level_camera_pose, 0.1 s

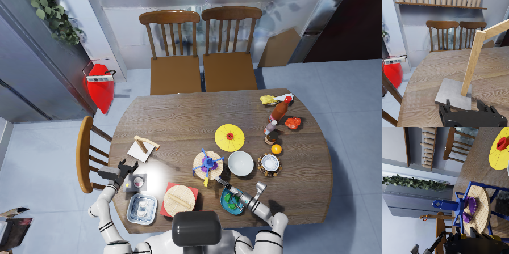R 118 1128 225, -77 17 62, 24 97 2, 27. L -349 1180 328, 18 59 79, 98 -3 -21, 64. Camera 1302, -2 91 41, 100 2 0
R529782306423517562524597502027 L413795332518559579598497479064

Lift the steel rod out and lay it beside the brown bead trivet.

R527783301423510562513599500026
